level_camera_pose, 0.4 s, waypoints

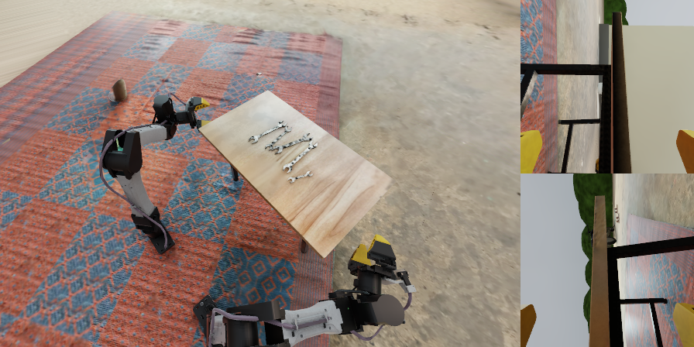R 320 625 154, 30 1 95, -2 100 0, 94. L -222 633 707, 99 1 16, 0 -100 3, 94. Camera 909, 0 84 54, 100 0 0
R580656289530501595498600500094 L445658427599501516500400503094

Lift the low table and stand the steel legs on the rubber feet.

R578656286532501595497600500094 L442656425598501518500400503094
